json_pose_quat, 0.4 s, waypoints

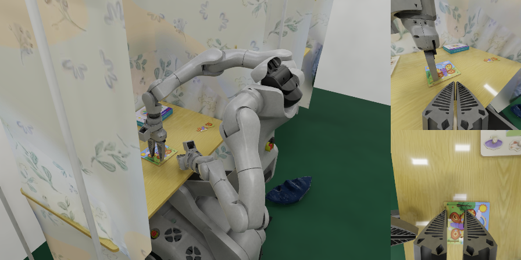R 481 93 28, 0 1 -100, 100 -2 0, 52. L 367 51 50, 75 -44 -50, -51 -86 0, 4. Camera -419 1022 1061, 48 -67 -56, -81 -58 0
{"right": {"position": [0.481, 0.093, 0.028], "rotation": [0.003, -0.713, -0.702, -0.003], "gripper": 0.052}, "left": {"position": [0.367, 0.051, 0.050], "rotation": [0.130, 0.834, -0.228, 0.485], "gripper": 0.004}}

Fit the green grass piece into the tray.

{"right": {"position": [0.481, 0.091, 0.022], "rotation": [0.002, -0.712, -0.702, -0.003], "gripper": 0.049}, "left": {"position": [0.367, 0.051, 0.049], "rotation": [0.131, 0.834, -0.228, 0.485]}}
